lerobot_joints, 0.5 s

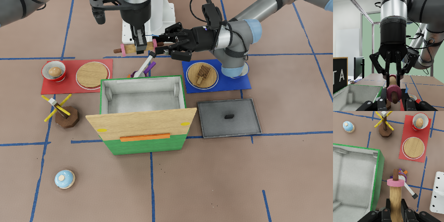R joints 34 -32 107 -125 112 145, 405 -29 308, 0 -1 -100, -99 -16 1, 24. L joints -29 -121 -80 -206 -100 -19, 397 26 303, 16 -99 1, -99 -16 -1, 36. Camera 844 2 810, -41 7 -91, 6 100 4
{"right_j1.pos": 33.8, "right_j2.pos": -32.1, "right_j3.pos": 106.9, "right_j4.pos": -125.1, "right_j5.pos": 112.5, "right_j6.pos": 145.0, "right_grip.pos": 27, "left_j1.pos": -29.0, "left_j2.pos": -120.7, "left_j3.pos": -79.8, "left_j4.pos": -205.9, "left_j5.pos": -99.8, "left_j6.pos": -18.7, "left_grip.pos": 41}

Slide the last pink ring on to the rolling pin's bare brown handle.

{"right_j1.pos": 33.8, "right_j2.pos": -32.1, "right_j3.pos": 106.9, "right_j4.pos": -125.1, "right_j5.pos": 112.4, "right_j6.pos": 145.0, "right_grip.pos": 0, "left_j1.pos": -28.9, "left_j2.pos": -120.3, "left_j3.pos": -80.0, "left_j4.pos": -206.1, "left_j5.pos": -99.8, "left_j6.pos": -18.7, "left_grip.pos": 57}
